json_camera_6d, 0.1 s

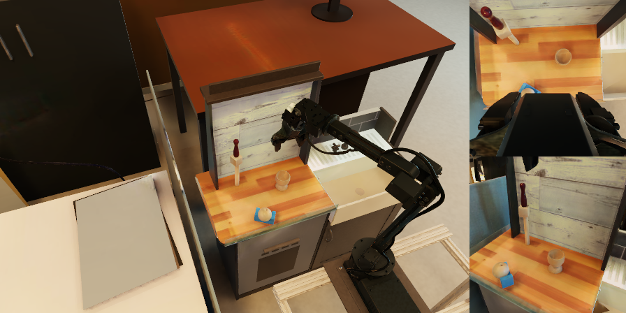R 137 -34 889, -7 43 90, 96 -22 18, 56. Camera 931, -1 -68 -73
{"arm": {"position": [0.137, -0.034, 0.889], "rotation": [-0.276, -0.874, 0.399, 0.959, -0.219, 0.183], "gripper": 0.056}}

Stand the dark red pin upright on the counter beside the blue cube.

{"arm": {"position": [0.087, -0.053, 0.928], "rotation": [-0.261, -0.905, 0.335, 0.962, -0.213, 0.174], "gripper": 0.056}}
